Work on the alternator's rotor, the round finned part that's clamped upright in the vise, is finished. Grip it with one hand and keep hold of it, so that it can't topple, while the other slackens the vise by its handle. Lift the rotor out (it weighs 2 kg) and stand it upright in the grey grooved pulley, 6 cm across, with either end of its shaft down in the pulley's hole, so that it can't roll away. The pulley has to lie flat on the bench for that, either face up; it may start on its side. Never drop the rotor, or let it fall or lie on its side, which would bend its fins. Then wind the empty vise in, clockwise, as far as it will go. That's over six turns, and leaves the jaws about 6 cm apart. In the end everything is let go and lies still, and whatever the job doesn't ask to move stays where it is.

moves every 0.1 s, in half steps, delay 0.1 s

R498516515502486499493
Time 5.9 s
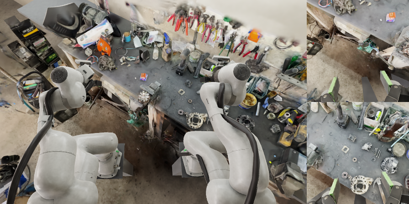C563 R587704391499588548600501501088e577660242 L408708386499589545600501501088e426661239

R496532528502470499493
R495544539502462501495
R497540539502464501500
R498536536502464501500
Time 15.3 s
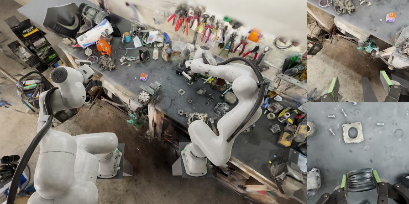C563 R578792449489599489427500569055e623677355 L408708386499589545600501501088e426661239

R505502496525512474490
R505502496524512474490
R506502500524512474490
R504502501524512474490
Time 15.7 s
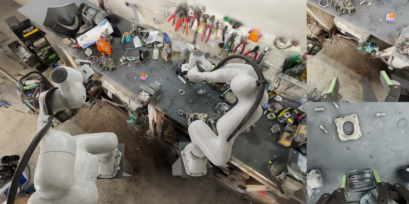C563 R578792449508599507433500574055e617668352 L408708386499589545600501501088e426661239

R506500500523512472490
R506500500523512472490
R506502500523512472490
R506504500522514470490
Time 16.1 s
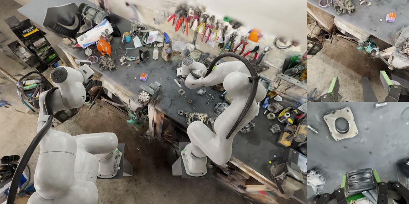C563 R578792449528594521439500580055e607662354 L408708386499589545600501501088e426661239

R509510502520514471490
R507512502517510474490
R508510500511506482490
R511512501507506489490
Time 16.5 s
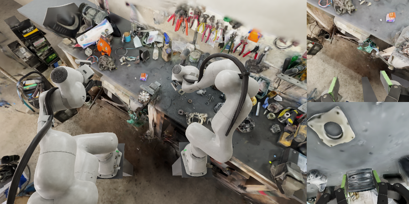C563 R579795449545584529445500584055e600661357 L408708386499589545600501501088e426661239

R507512502507506489490
R507514502507504488490
R502514501507504488490
R507506502505504494490
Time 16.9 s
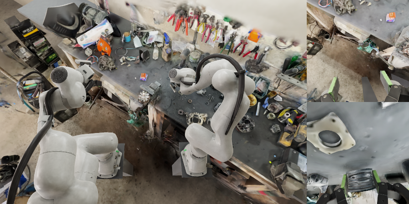C563 R579797449552580531448500585055e598663360 L408708386499589545600501501088e426661239

R509500502
R509496502
R504496501
R504496501
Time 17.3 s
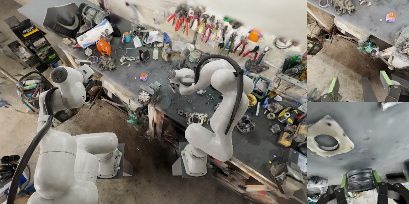C563 R579798450552579532449500586055e597664361 L408708386499589545600501501088e426661239

R504498499
R504498499
hold
R502498499499500498522
R502500499500500500523
R500500500500500500523
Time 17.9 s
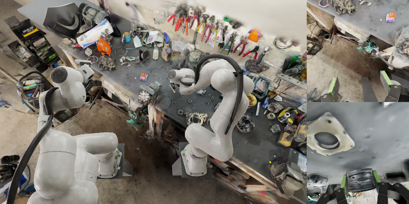C563 R580797450553579532449500586062e597664360 L408708386499589545600501501088e426661239

R499502498500500500515
R499504498498500501506
hold
hold
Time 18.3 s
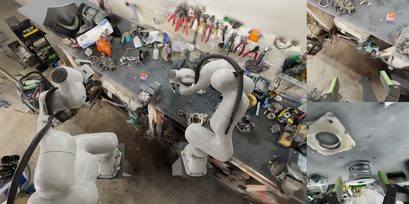C563 R580797449553579531449500586077e597663360 L408708386499589545600501501088e426661239

hold
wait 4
R498462499
R495424497
R491410490500512506500
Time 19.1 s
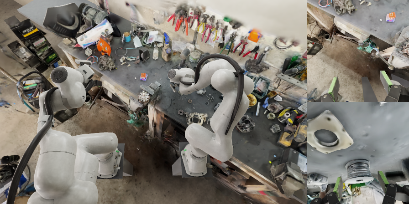C563 R579791451552579532448500586077e597661358 L408708386499589545600501501088e426661239

R488430481498522515500
R480450483496528520500
R478446484494530521500
R473444481494530521500
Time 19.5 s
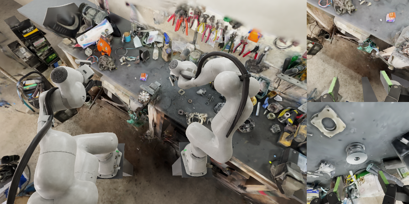C563 R575778448546586521466495594077e597654350 L408708386499589545600501501088e426661239

R473446479496528520500
R475450478496528520500
R475450478496530520500
R471448480496530520500
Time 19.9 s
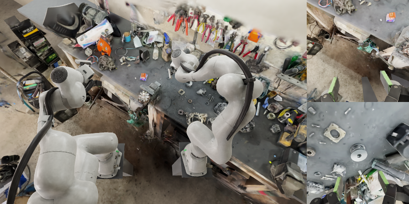C563 R569768444536593509488494599077e597650345 L408708386499589545600501501088e426661239

R473448479496530520500
R472448477496530520500
R473448479496530520500
R473448479496530520500
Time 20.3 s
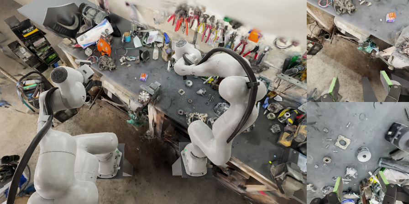C563 R563757441522598501511497599077e597647340 L408708386499589545600501501088e426661239

R473450479496530520500
R485470486497516511500
R497490490
R500504494
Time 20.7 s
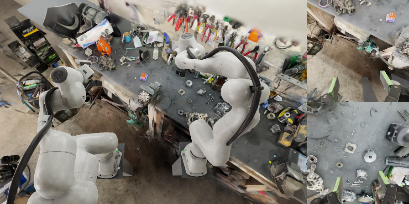C563 R560750438512599497524500597077e598646337 L408708386499589545600501501088e426661239

hold
hold
hold
R479486487502508499460 L509514516491502490460
R457472475502516501460 L517526535480502481460
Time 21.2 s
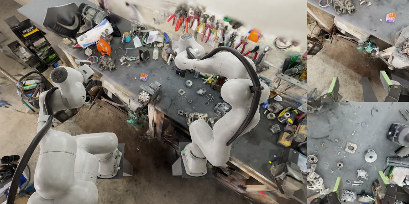C563 R559750438512599497526500597074e596645335 L409709387501590543600499501086e424657243

R444462467502520501464 L521534548474504475460
R450462467501520502473 L520528546476504476460
R453466468501518504482 L521530529480504475460
R451468469501518504491 L521532527482504474460
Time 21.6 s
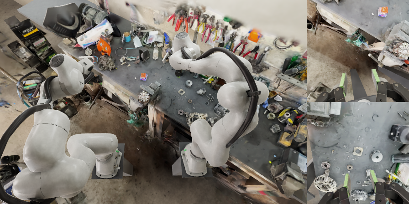C563 R547742432510599497540499592037e591641331 L413716395518595527598481501047e418645259

R448472466501518504500 L521536527483502472460
R444474467501518502500 L522538525483502470463
R446478466501520502500 L521540515484502469473
R444484467501520502500 L522540510486500469483
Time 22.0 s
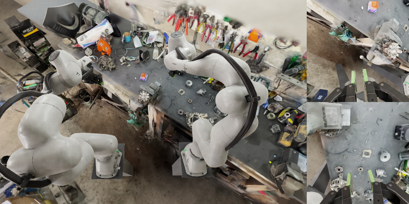C563 R536737426508600497552498585037e588639326 L418725399538591514592461503008e413639273

R442490465501518504500 L523542506491500469493
R443492465501518504500 L523542499493500469500
R442496465503518503500 L523544493495496468500
R442500467503518503500 L521546487496496466500
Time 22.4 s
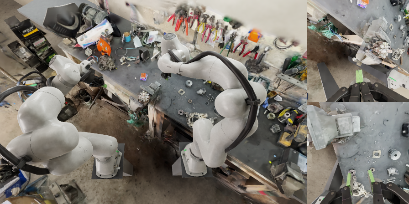C563 R524735419506600497563498578037e586638324 L422734399557581509581442508000e410636283

R440502468501520504500 L524546482498494467500
R442502467501520502500 L523544479500494466500
R440500468502518501500 L525542474503492468500
R440502466503518503500 L525542472503492468500
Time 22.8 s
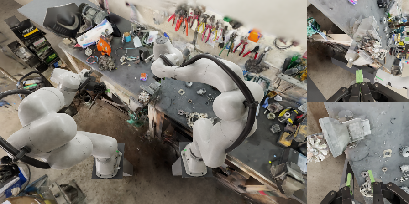C563 R512735412504600498573498568037e582637322 L427743394575566512564424512000e408636289

R440502468501518504500 L525540472503492470500
R442502467501518504500 L527538471505492469500
R440502468503520503500 L527536471505490467500
R440502466503520503500 L529534470505490467500
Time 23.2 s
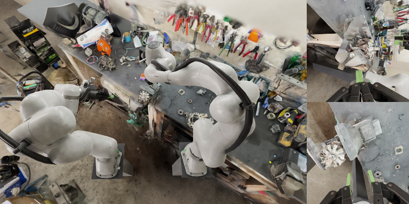C563 R499736405501600500582499557037e577636321 L433751387586547519545412514000e406636296

R445510469501512502500 L530532474503490470500
R443518469500506500500 L533530478503490470500
R448534474 L535528479503492468500
R456544478 L535526483503494468500
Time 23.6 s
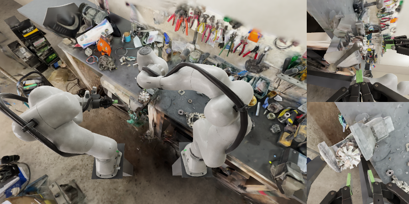C563 R488740398501600500586499552037e570636319 L439756381593525526522404514000e409637313

R473552487 L535522492502494470500
R484548494 L531516499501496477500
R491540498 L525510501501496481500
R496520499 L511504503501498489500
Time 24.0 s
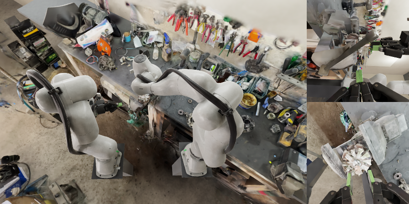C563 R484750396501600500586499552037e561636317 L446760380595508529504401515000e416643335

R498516499 L509504503502498491500
R498516501 L514502504499500490500
R498522501 L516506504498500488500
R496520501 L512506505500500492500
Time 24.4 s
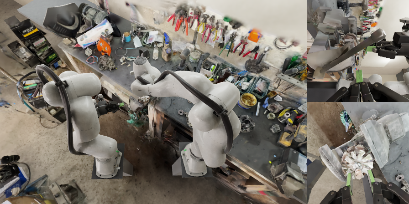C563 R484754396501600500586499552037e558637316 L449761380596502529497401515000e418647343

R496514499 L508502506500498494500
R498514501 L509502503500498494500
R498514501 L511504501500500492500
R498514499 L511504501500500492500
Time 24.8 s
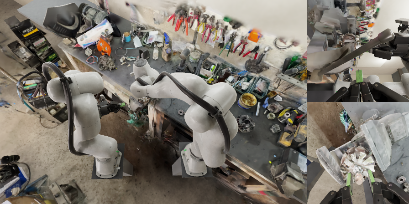C563 R484757396501600500586499552037e555637316 L451761380595497530492402515000e418650347

R496506499 L505502503
hold
hold
hold
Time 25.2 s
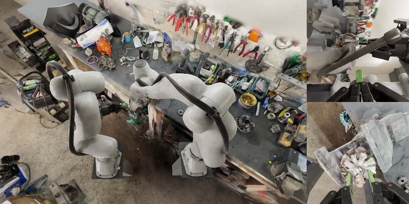C563 R484758396501600500586499552037e554638315 L452762381595495530490402515000e419652350

hold
hold
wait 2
R500500500500500500463 L507506510
R498500501500500500463 L515510521
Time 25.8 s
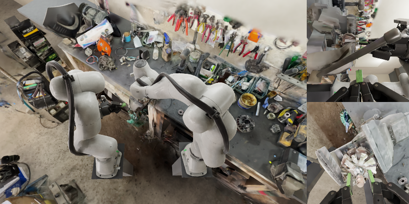C563 R484757396500600500586500552034e554638315 L452761381595495530490402515000e419652350

R498500501500500500467 L513514523
R498500501500500500476 L508514519
R500500500500500500485 L494514516
R500500500500500500485 L488516514
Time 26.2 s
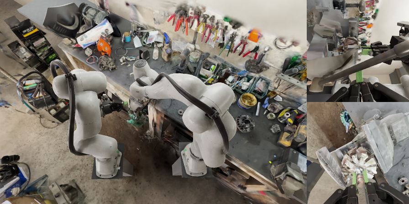C563 R483757396500600500586500552016e553638315 L454764385595495530490402515000e420655353

R500500500500500500485 L478524517
L477530520
L473544523
L467560529
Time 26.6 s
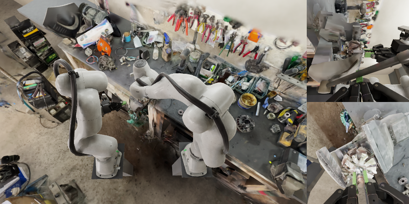C563 R483757396500600500586500552016e553638315 L450769388595494530489402515000e418662360

L467574529
L473576523
R498496501 L482576516
R495490504 L490578509
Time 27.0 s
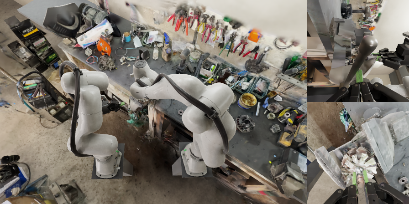C563 R484759395501600500586499552016e553638315 L445782392595494530489402515000e415674369

R493486504 L501580502
R495486504 L508580493
R500492500 L518576484
R501496498 L525576478
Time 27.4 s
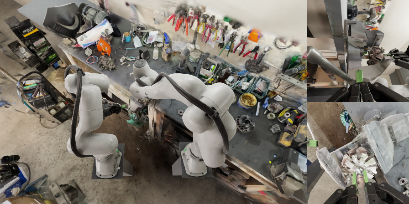C563 R484757396501600500586499552016e553638315 L446795391595493531488402515000e413686374

R498494499 L533570471
R498492499 L538564468
R498494499 L547554461
R499496498 L551546455
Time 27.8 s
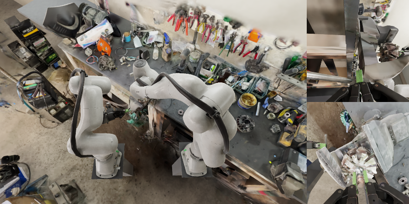C563 R483757396500600500586500552016e554638315 L452805387595494531489402515000e413695377

L555534448
R500496500 L556526442
R500496500 L557516439499504504500
R500496500 L559508438499504504500
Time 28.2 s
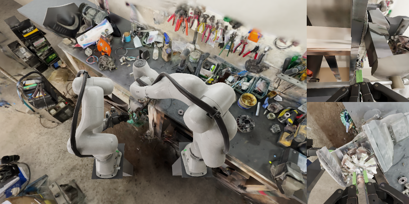C563 R483756396500600500586500552016e554638315 L462809379595494532489402514000e416698378

L558492437
L556482437498506501500
L553468440498506501500
L552460443
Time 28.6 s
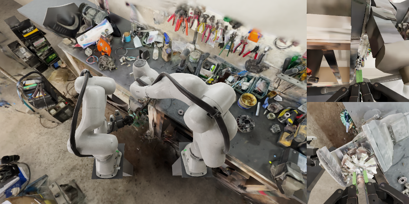C563 R483756396500600500586500552016e554638315 L471807371595495532490402515000e419695378

L545446447
L541440450
L530436462
L522440470
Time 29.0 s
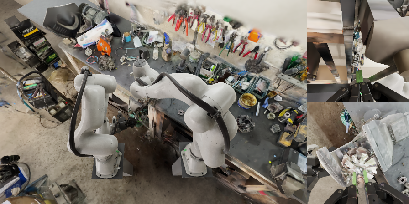C563 R483756396500600500586500552016e554637315 L478798365595497531491402516000e422686375

L515448481
L511466486
L507468494
L505468496
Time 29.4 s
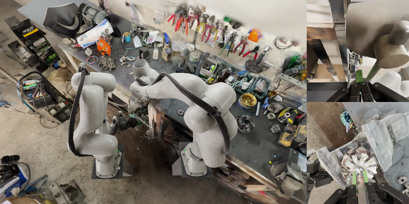C563 R483756396500600500586500552016e555637315 L480792362595497531492402516000e423679372

L505464496
L503466497
L501470498
L501472498
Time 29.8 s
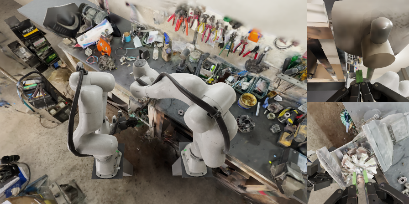C563 R483756396500600500586500552016e555637315 L480788362595497531492402516000e423675370

L501472498
L501472498
L502476499
L502482499
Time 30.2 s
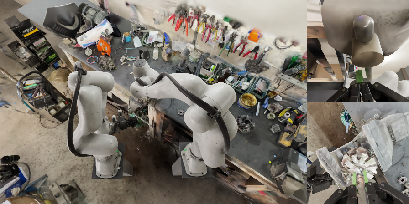C563 R483756396500600500586500552016e555637315 L480786362595497530492402516000e423672368

L502484499
L501486502
L501486502
L501486502
